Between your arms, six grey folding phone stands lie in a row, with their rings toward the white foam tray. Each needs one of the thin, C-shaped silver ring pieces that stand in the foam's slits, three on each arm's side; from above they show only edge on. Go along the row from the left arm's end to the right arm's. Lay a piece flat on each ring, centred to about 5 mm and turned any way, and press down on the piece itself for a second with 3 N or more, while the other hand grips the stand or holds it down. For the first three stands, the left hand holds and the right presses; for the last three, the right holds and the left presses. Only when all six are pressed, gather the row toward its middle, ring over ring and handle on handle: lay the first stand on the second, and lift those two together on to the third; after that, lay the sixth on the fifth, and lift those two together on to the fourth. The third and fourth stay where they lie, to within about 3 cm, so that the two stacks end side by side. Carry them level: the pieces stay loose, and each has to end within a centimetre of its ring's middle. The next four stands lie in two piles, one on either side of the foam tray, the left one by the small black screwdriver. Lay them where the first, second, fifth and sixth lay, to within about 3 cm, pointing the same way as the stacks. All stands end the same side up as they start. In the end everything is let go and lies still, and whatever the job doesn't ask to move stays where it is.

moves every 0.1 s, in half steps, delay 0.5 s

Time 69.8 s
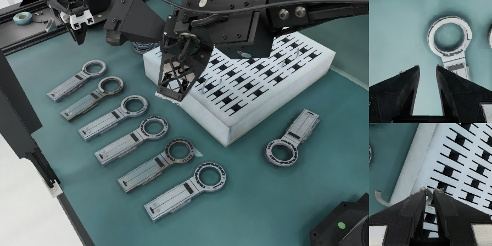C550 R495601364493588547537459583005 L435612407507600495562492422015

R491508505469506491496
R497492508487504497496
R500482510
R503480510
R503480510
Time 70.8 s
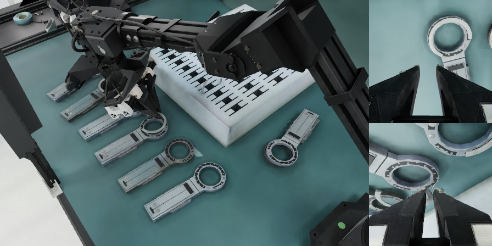C550 R483624358540590482531505595005 L435612407507600495562492422015

R499486504
R499488502
R497492500
R497496500
hold
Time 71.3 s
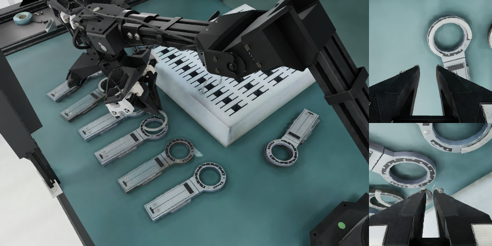C550 R484623359540590481532506595005 L435612407507600495562492422015

hold
hold
hold
R500508500
R500516500
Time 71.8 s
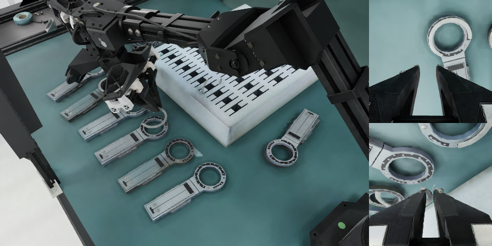C550 R484621359539590482532505595005 L435612407507600495562492422015

R499526502
R500536497
R502538497
R505540494
R508536493497500495496
R509532492495500493496
R509528492495500493496
R509528492495502493496
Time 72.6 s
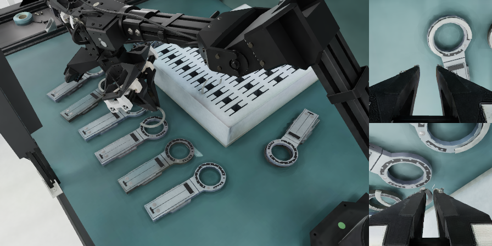C550 R483622360537591484532504595005 L435612407507600495562492422015

R509526492495502493496
R509526492497500495496
R509520495497500495496
R507512495
R502506497
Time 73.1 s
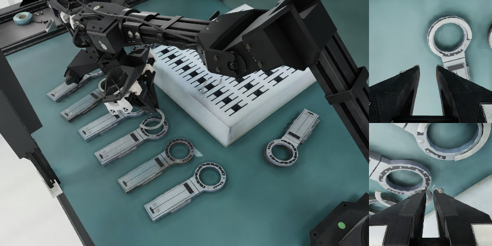C550 R482624360536592484531504595005 L435612407507600495562492422015

hold
hold
hold
hold
R500502500500502500514 L500500500500500500485
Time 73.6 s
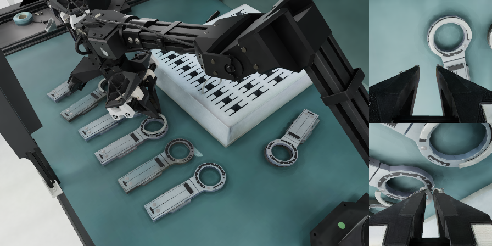C550 R483627360539590482531505595005 L435612407507600495562492422015

R500500500500500500512 L500502500500500500485
R500502500500500500509
hold
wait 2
R500494500
R500490500
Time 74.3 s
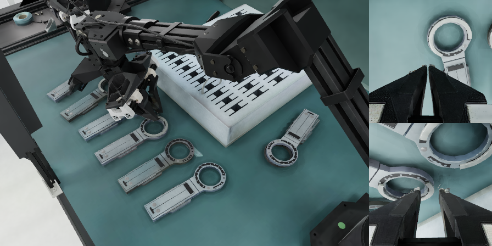C550 R483627359539590482532505595016 L435612407507600495562492422000

R498478499503498505500
R497466495509496512500
R488456486525492530500
R477448477539486548500
R467456461552478566500 L511498486500498500500
R463464450560472575500 L523498474500496500500
R460470448562468577500 L551494441497492498500
R461474449560464573500 L575490411494490495500
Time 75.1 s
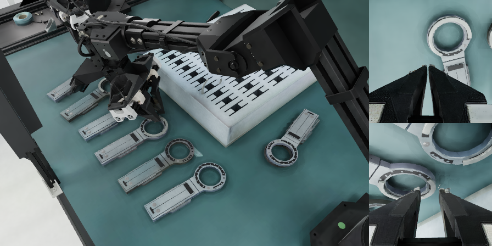C550 R485626359537592484531504595016 L435612407506600495562492422000

R456480455555450550500 L595488389492492494500
R450486460547436527500 L604486378489494491500
R439492465542420495500 L608484372486496489500
R432496470541412471500 L608482369483498489500
R436504475536416460500 L608482372483500489500
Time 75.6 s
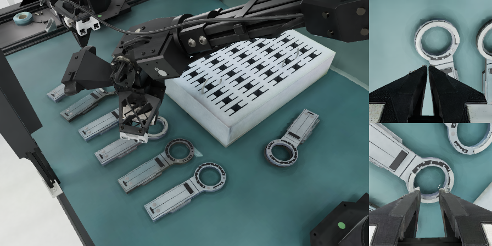C550 R479620351488596525520478596016 L440613402507600496564493423000

R434510481534422460500 L610480373483502486500
R444512487525444471500 L598486389483502486500
R455516490518462481500 L582490402484504488500
R469512494509480492500 L558494429487502490500
R481510498504490498500 L541494448491502493500
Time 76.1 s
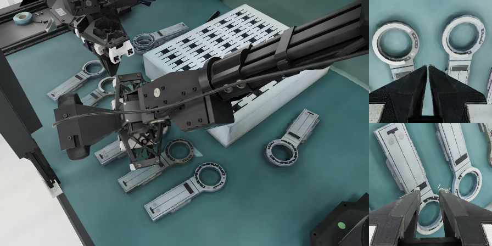C550 R468618343465585540470449581016 L461613376512599490566485427000

R484504498 L523490467492502494500
R484500498 L514484478494502495500
R485498496 L514476483492500497500
R487498497 L513474487494500495500
R487498497 L510474487494502495500
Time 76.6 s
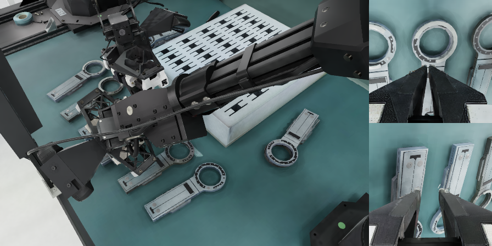C550 R462622341467585541436448557016 L477616357517597483564476427000

R487496497 L510474487494502495500
R488498496 L510474487492500497500
R492498497 L509476489492500497500
R496500499 L507482495
L505482494
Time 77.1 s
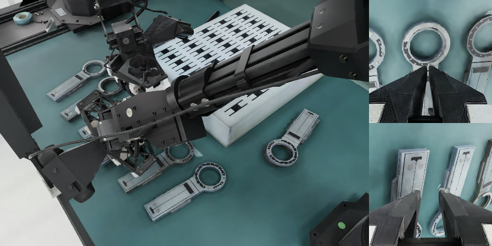C550 R462622341467585541435448555016 L478618355518597483564475427000

L502484497
L501490498
L501494498
hold
hold
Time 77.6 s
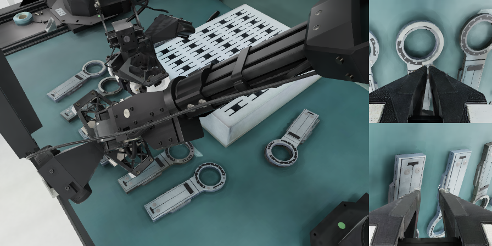C550 R460622341466585541435447555016 L479616354519596481564473428000

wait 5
R500504497 L506510505
R498510496 L513518510
R499518494 L526536518
R499526492 L533556529
R502526494 L529566531506498502500
R506526492 L521570529508498503500
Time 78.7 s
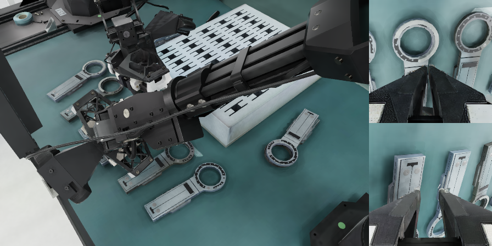C550 R460622341466585541435447555016 L480615353520596480563472428000

R509520495 L506564522508502503500
R511516493 L494560518508502503500
R509514495 L488556516506500505500
R512514494 L490554520506500505500
R512512494 L488544519506500505500
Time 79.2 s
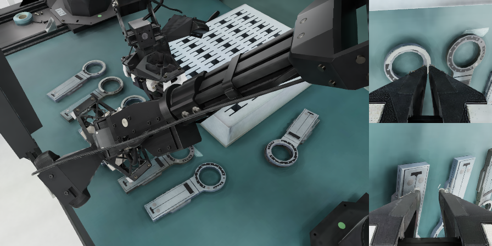C550 R459625340465584541436446555016 L487619355521595477563469429000

R512512494 L489540517508500503500
R512514494 L492536517508500503500
R511512493 L489534517508500503500
R512514494 L490530515506498505500
R509512495 L490530515506498505500
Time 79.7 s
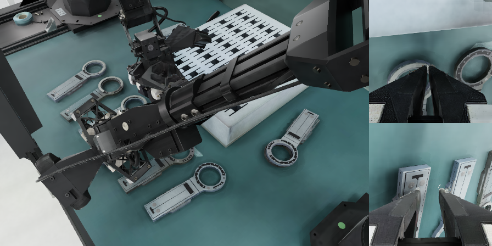C550 R459626340464584542436446555016 L488625356521595477563468429000

R512512494 L490530515506498505500
R509512495 L490530515508498503500
R509510495 L493522512506500502500
R509510495 L494522511506500502500
R509512495 L494518508
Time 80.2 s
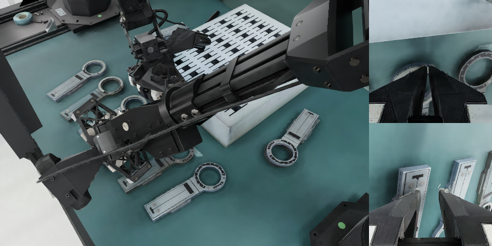C550 R458626340464583542436445554016 L488626357521595477562469429000

R511510496 L494518508505500504500
R511512496 L495518509505500504500
R509512495 L494518508505500504500
R509510495 L493520509506502502500
R509512495 L495516509
R509510495 L493520509506502502500
R509510495 L494518508506500502500
R509512495 L494512508506500502500
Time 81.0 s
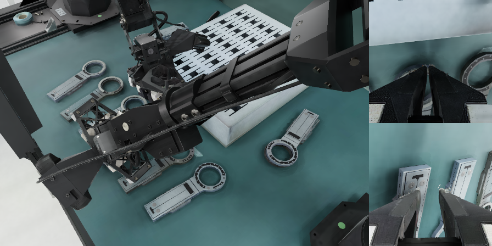C550 R459626340464583542436445554016 L487627357521595477563469429000

R509510495 L495508506506502502500
R509510495 L496490505506502502500
R509510495 L499472502
R510504497 L485456509505502504500
R508496496 L475438513502500504500
R508478496 L447432535502502504500
R508460499 L420442559507502508500
R526438503 L390460579510504510500
R540418504 L376468586511504511500
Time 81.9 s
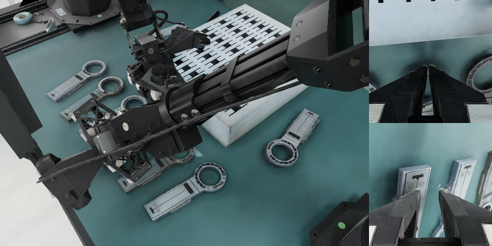C550 R459626340464584542436446554016 L486626359519596482564474428000

R576420516500508510500 L373474594511506511500
R607432528499514514500 L375480595511508509500
R630446551495526526500 L396484584509508507500
R637456562493534538500 L414488567506510505500
R638464570490542548500 L444494542505506504500
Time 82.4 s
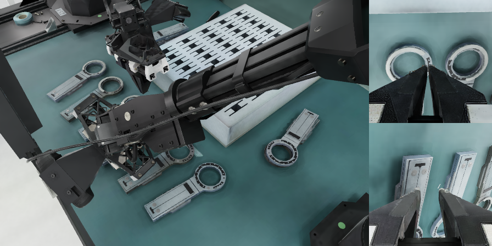C550 R462621339467585540434448554016 L473617372513598488566482427000

R638470573489546553500 L466496524
R637472575488550554500 L481498511
R638474573490550555500 L488500506
R637476572490552555500 L490502503
R637478572490556558500 L492500501
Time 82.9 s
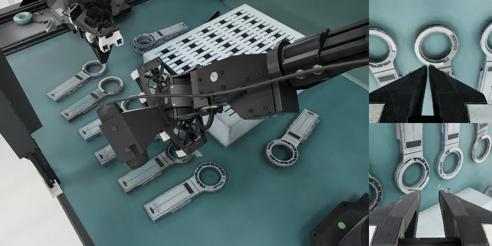C550 R485609346458580543454441566016 L451613390507600494563491423000

R638484570486554557500 L492500501
R638490570483552558500 L493502499
R639502569478544557500 L493500499
R638514567473540557500 L496500499
R632514571471532556500
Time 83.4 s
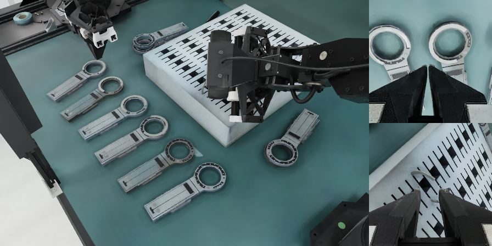C550 R514602363446564555509440579016 L449612392507600495563492422000

R630512571471528556500
R602510557477518546500
R582508544484512533500
R546502529494504518500
R526500518498502509500
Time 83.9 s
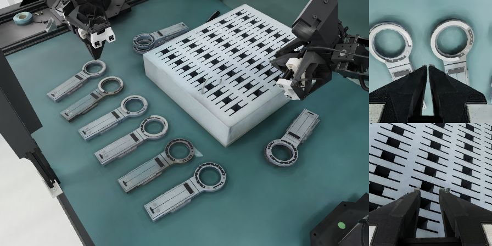C550 R544601379442550565560472575016 L448612392506600495562492422000

R513496510
R511494509
R511494509
R511494509
R509494507
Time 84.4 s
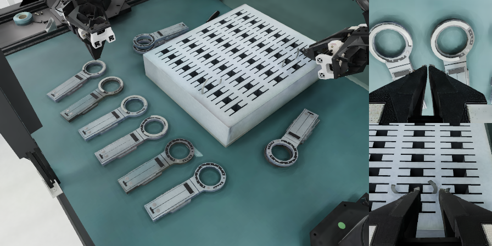C550 R561604388437544564572503569016 L448612392506600495562492422000

R508496503
R504500501
hold
hold
hold
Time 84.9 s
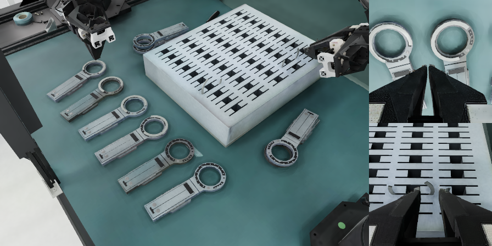C550 R562603389436543564572503570016 L448612392506600495562492422000

hold
R496506505500502500508
R491514508500502500508
R482524514500500500505
R474534517
R471530518
R474524517
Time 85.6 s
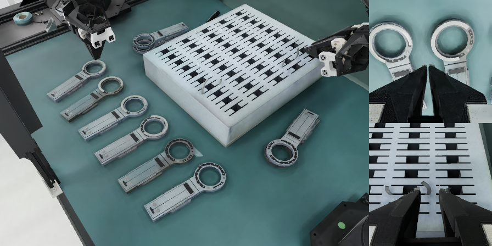C550 R563603390437543565573503569018 L448612392506600495562492422000

R480516510
R486510504
R490504503
R489502501
R490500500
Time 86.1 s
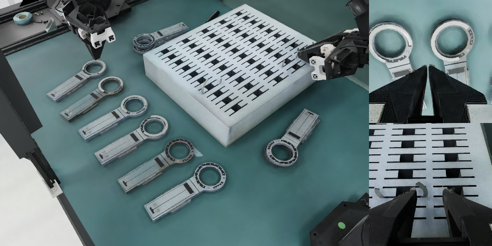C550 R561608393438542566574504567024 L448612392506600495562492422000

R488502499
R488500499
R490500497
R490498500
R496498499
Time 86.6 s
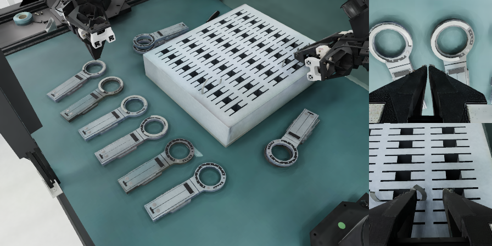C550 R560610395438542566574504567024 L448612392506600495562492422000

R497500498
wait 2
R498500499500502500477
R500500500501502498477
R498500499500500500489
R500500497500500500495
R502500497500500500495
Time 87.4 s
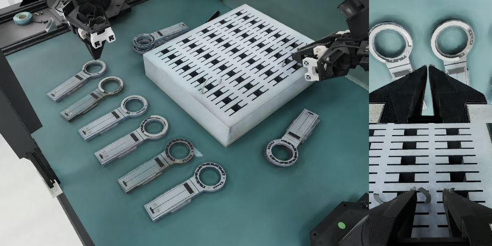C550 R559610394437542565573504568024 L448612392506600495562492422000

R500500497500500500495
hold
hold
R501498498
R500496500
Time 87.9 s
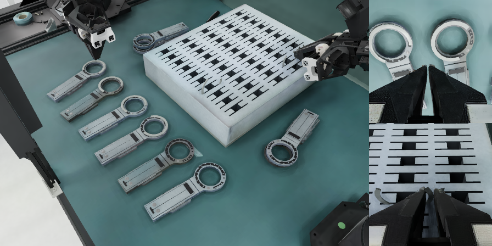C550 R558610395438543566573503568006 L448612392506600495562492422000

R500484500
R500476500
R502462501
R503454502
R503454502
R505458507
R490470500503504490496
R478478493505506484496
R440488463508506468496
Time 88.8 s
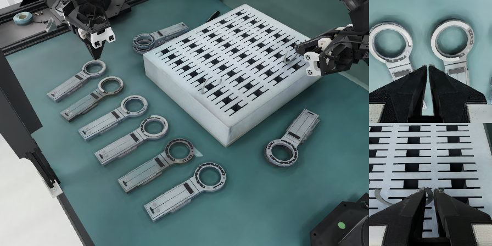C550 R558605394437543565573504568006 L448612392506600495562492422000

R414498441507504455496
R390498424505498445496
R381504415499496440496
R378506409494492439496
R380510406490488439496
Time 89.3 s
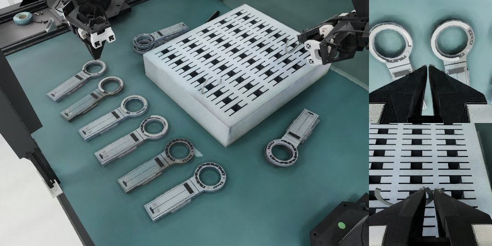C550 R556598392442545568575496566006 L448612392506600495562492422000

R385510407484486436496
R381506412479486436496
R387514421464492436496
R392526423452496432496
R414552438430506430495
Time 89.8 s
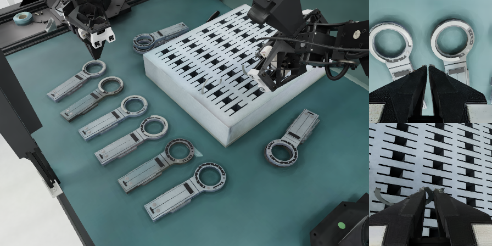C550 R530598374463563568562463569006 L448612392506600495562492422000

R429572444414512428495
R448578456410514437495
R460576466413516449495
R477554484438514466495
R488532496459510481495
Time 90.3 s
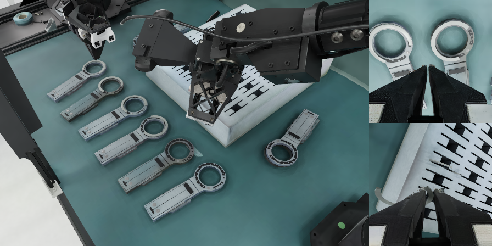C550 R507603354497589546532458585006 L448612392506600495562492422000

R495512503480506490495
R495502506492502497495
R498498509
R500496510
R500496510
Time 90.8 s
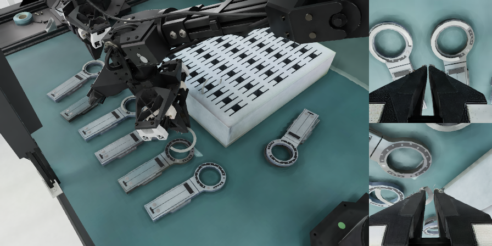C550 R498620344537592488530500595006 L448612392506600495562492422000

R500496510
R501498508
R502500504
hold
hold
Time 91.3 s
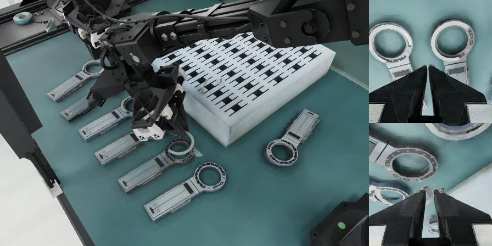C550 R497621343539591482531505595006 L448612392506600495562492422000

hold
R497508500
R496516502
R496526499
R496532499
R497530500
R500524497
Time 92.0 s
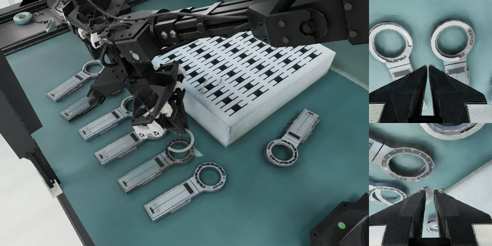C550 R497621344539590482532505595006 L448612392506600495562492422000

R501514496
R504508495
R504506495
R505504494
R505506494
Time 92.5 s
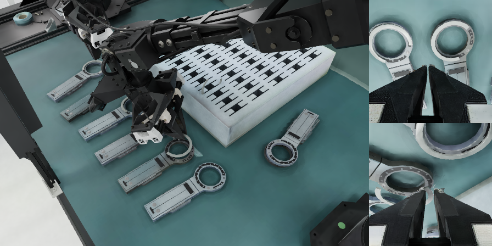C550 R496626345539591482531505595006 L448612392506600495562492422000

R505504494
R507504495
R504502495
hold
hold
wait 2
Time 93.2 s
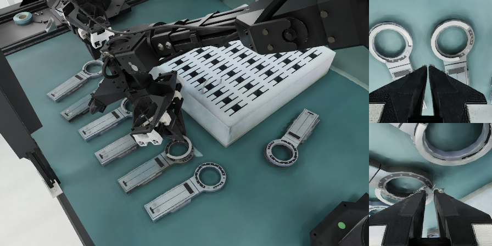C550 R496627345538591482531505595006 L448612392506600495562492422000

R500500500500500500514
R500500500500500500511
R500500500500500500508
hold
hold
hold
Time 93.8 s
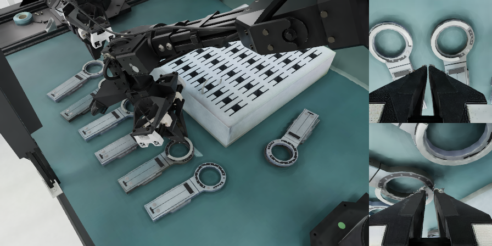C550 R497627344539590482532505595007 L448612392506600495562492422000

R500496500
R500490500
R495478493502498507500
R490466487504494514500
R475454467509484537500
R460452451512474555500
R441460436516454564500 L510498487
R433474433517438562500 L521498473
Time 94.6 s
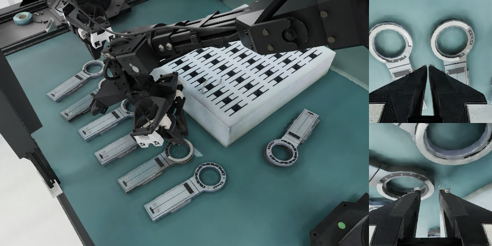C550 R497627344539590482532505595016 L448612392506600495562492422000

R428486443517420546500 L550494443497496498500
R428494456519408528500 L573490420495492496500
R429500470522404514500 L595488402492492494500
R432504477523404510500 L605488389491494493500
R445512482518424506500 L610486383489496491500
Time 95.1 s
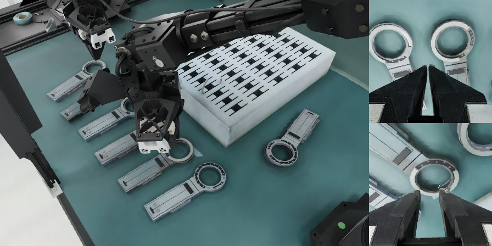C550 R491620336512599493511506599016 L448613392506600496562493422000

R458522485515442504500 L610484383487496490500
R473524489509466502500 L611480381486498489500
R485524493504482501500 L613478382484498488500
R492516494501492498500 L604484393484500488500
R495510493 L595486402483500489500
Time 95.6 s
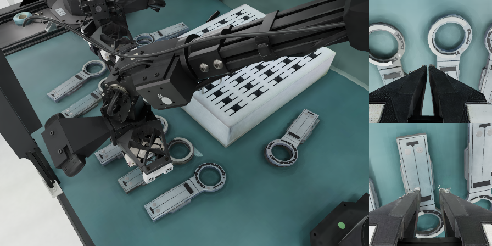C550 R476619328493599507445490583016 L464613373509599493564489424000

R495504493 L571492426486500489500
R495504493 L552494447489500491500
R495504493 L532490466492500494500
R494502495 L522484479492500497500
R496500499 L516480490495500496500
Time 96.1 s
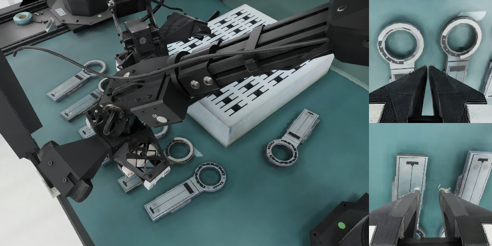C550 R473623327490599511430485570016 L486614348516598485564479426000

R496498499 L515476494495500496500
R497498500 L514474496495500496500
L514474496492500497500
L514474496495500496500
L512474497495498496500
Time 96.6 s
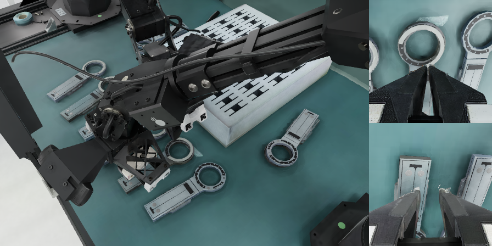C550 R473624326491599511429486569016 L492617340518597482563475427000

L511476496
L505480497
L505482497
L502482497
L501486498
